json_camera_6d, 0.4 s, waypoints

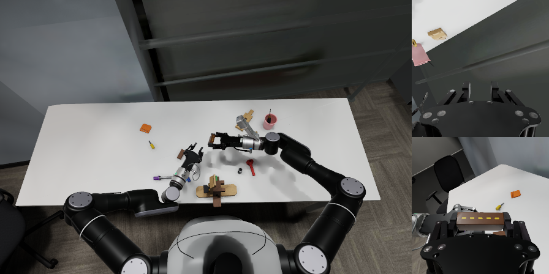R 30 14 1022, -98 -7 21, 20 -63 75, 58. L -37 49 1066, 42 -73 54, -83 -55 -11, 27. Camera 1159, -2 -43 -90
{"right": {"position": [0.030, 0.014, 1.022], "rotation": [-0.082, -0.774, -0.629, 0.203, -0.630, 0.749], "gripper": 0.058}, "left": {"position": [-0.037, 0.049, 1.066], "rotation": [-0.383, 0.399, 0.833, -0.825, -0.553, -0.114], "gripper": 0.027}}

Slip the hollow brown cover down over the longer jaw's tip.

{"right": {"position": [0.033, 0.074, 0.931], "rotation": [-0.345, -0.593, -0.728, 0.108, -0.795, 0.597], "gripper": 0.017}, "left": {"position": [-0.084, 0.058, 1.044], "rotation": [-0.299, 0.668, 0.681, -0.917, -0.399, -0.012], "gripper": 0.028}}
